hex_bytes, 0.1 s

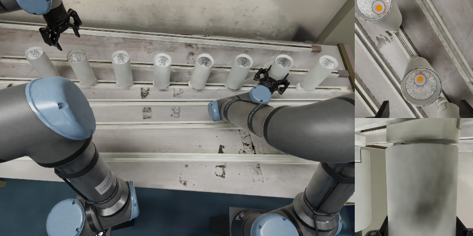R 473 757 595, 64 -2 77, -77 8 64, 76. L -412 615 609, -6 100 -3, 56 6 83, 88. Camera 892, 1 91 42, 100 -2 0

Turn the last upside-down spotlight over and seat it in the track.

8178077ED7E48027F5000800800800800800800000
